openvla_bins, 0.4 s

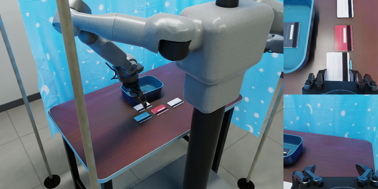R 380 -203 1424, -63 18 75, 63 -44 64, 89. L 3 56 1309, 27 65 71, 62 45 -64, 53. Camera 865, 0 -82 -57

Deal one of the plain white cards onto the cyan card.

128 128 128 128 128 128 255 129 162 141 128 128 128 130
